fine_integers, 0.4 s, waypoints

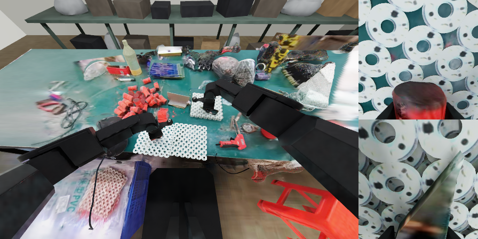R 629 -179 34, -5 -17 -98, 97 -24 -1, 37. L 444 150 32, 2 -6 -100, -93 -37 1, 37. Base. Camera 220 23 598, 50 0 -86, 0 -100 0
62868,-17856,3366,23925,18665,-2206,3702,44416,15039,3194,25689,-17333,779,3688,0,0,0

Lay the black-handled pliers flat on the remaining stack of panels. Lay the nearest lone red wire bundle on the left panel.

62958,-17018,3385,23913,18677,-2230,0,44450,15176,3067,25656,-17264,717,2216,0,0,-6
